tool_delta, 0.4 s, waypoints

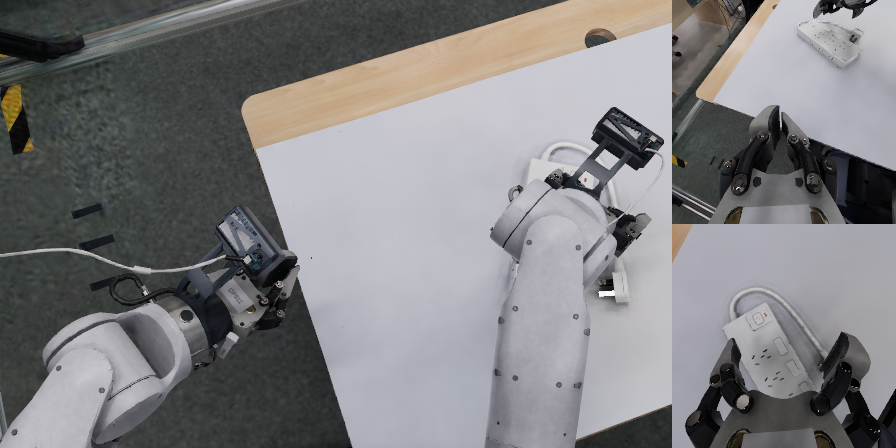R 325 862 363, 48 74 47, 74 -5 -67, 114. L -48 802 257, 69 45 57, 64 0 -77, 0. Camera 927, 0 93 36, 100 0 0

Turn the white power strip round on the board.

R460488466537503457501 L500500500500500500501
